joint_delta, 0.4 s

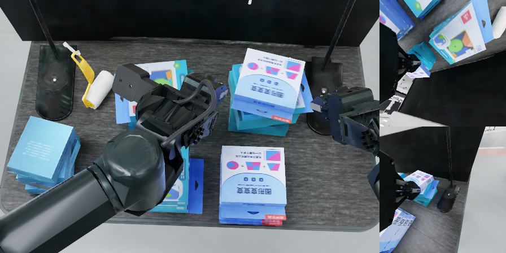R joints -28 -44 49 -98 -144 -21 -45, 560 -198 159, 59 25 -77, -74 -21 -64, 0. L joints -40 19 -65 -81 138 -23 39, 586 -15 158, 61 -40 -68, 61 -31 73, 0. Camera 163 29 907, 42 1 -91, 2 -100 0

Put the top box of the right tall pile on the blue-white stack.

R469519499554495531499500 L473471509570511543484500
